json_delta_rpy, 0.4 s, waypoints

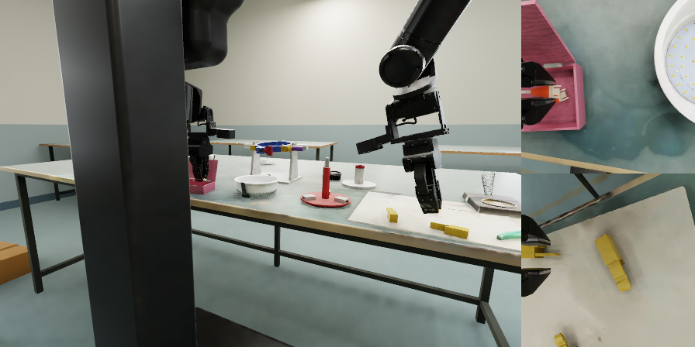R 154 -520 49, -6 -25 -97, 96 -27 1, 25. L 192 142 42, 1 0 -100, -99 -11 0, 12. Camera -479 -451 212, 87 47 -18, 47 -88 0

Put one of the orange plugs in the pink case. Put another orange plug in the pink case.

{"right": {"position": {"x": -4.3, "y": -6.4, "z": -20.3}, "rotation": {"roll": 0.1, "pitch": 0.2, "yaw": -0.2}, "grip": 0.24}, "left": {"position": {"x": -2.6, "y": -1.1, "z": -12.5}, "rotation": {"roll": -0.1, "pitch": 0.3, "yaw": 0.2}, "grip": 0.00}}
